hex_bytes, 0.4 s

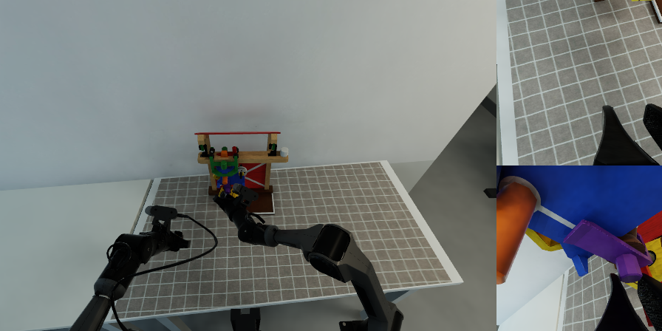R -86 761 533, -38 37 85, 71 70 2, 16. L -229 725 354, 10 86 51, 98 -1 -18, 32. Camera 889, 0 75 67, 100 0 0

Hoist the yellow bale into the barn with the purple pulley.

85A8667C6800800800FFF800800800800800800B06
